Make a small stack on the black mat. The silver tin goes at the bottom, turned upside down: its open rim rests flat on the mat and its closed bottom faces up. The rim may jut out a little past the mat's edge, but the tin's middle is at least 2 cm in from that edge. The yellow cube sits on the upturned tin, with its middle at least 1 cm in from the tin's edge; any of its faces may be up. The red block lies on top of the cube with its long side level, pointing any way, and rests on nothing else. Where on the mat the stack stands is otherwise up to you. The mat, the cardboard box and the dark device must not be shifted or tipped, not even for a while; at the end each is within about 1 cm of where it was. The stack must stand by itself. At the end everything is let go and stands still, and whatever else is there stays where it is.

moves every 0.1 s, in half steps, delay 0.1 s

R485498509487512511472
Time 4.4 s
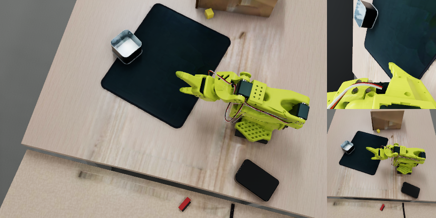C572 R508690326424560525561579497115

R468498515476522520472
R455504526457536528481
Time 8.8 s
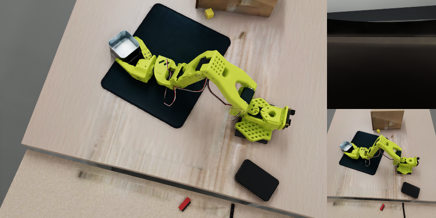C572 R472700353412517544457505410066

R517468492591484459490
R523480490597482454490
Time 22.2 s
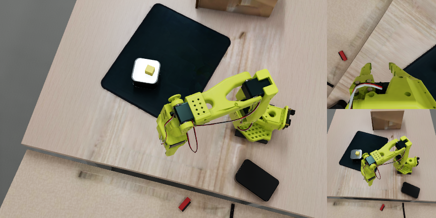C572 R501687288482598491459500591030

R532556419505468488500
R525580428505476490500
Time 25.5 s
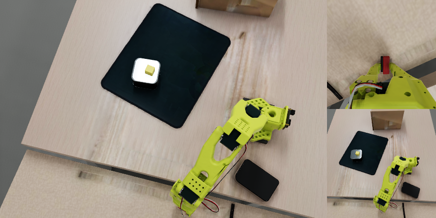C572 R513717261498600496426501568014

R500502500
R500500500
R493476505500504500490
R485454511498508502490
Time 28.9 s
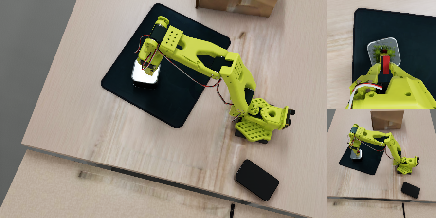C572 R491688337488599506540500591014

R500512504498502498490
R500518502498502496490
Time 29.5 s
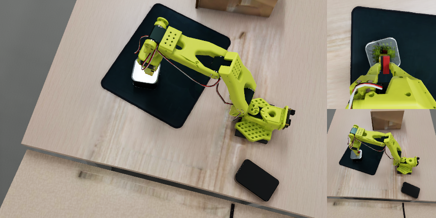C572 R491690337489599505541500591014

hold
hold
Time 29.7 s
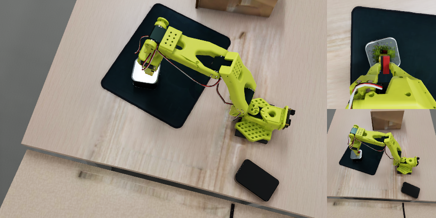C572 R491690337489599505541500591014

R500500500500502500518
R500500502500502500518
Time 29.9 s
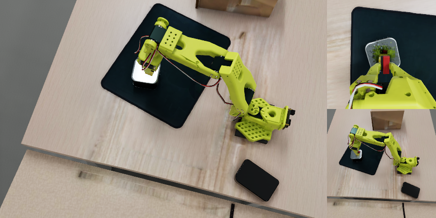C572 R491690337489599505541500591015

R506490503500502502514
R512482503502504502500
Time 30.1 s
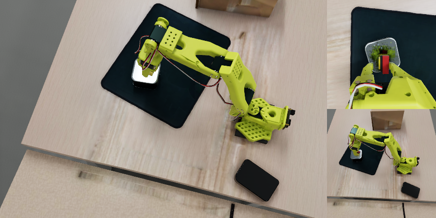C572 R492689338489599506542500591030

R535464492507504515500
R556450480512504523500
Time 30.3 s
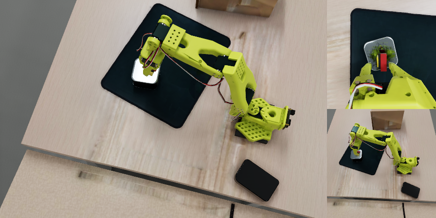C572 R493687338486599507543500591030

R557462478510502519500
R546478481507502513500
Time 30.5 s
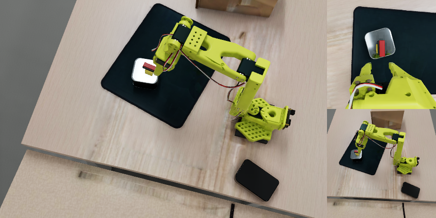C572 R499682335477597511543500590030

R525488489503502506500
R506496497
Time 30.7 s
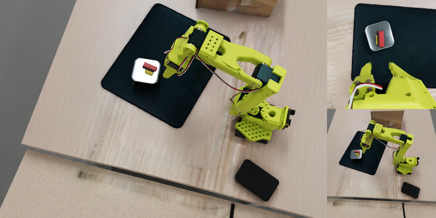C572 R503680334473595513544500590030

hold
hold
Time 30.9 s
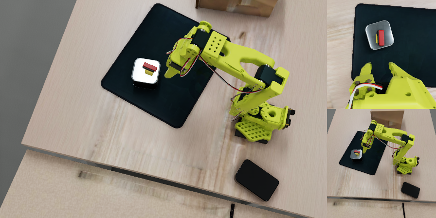C572 R504679333473595514544500590030

hold
hold
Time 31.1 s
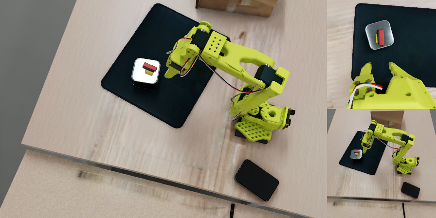C572 R504679333473595514544500590030

hold
hold
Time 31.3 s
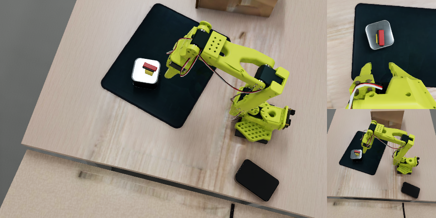C572 R504679333473595514544500590030

hold
hold
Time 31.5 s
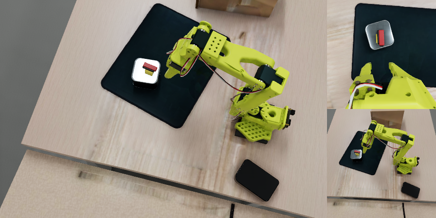C572 R504679333473595514544500590030

hold
hold
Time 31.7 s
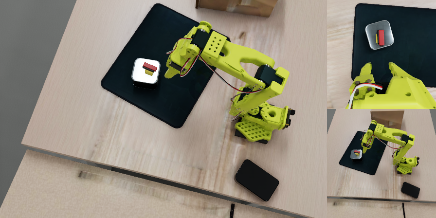C572 R504679333473595514544500590030

hold
hold
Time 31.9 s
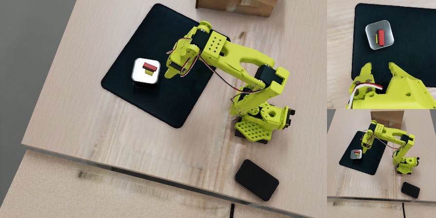C572 R504679333473595514544500590030

hold
hold
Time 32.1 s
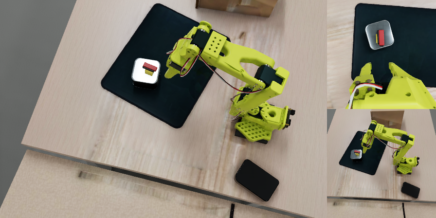C572 R504679333473595514544500590030

done
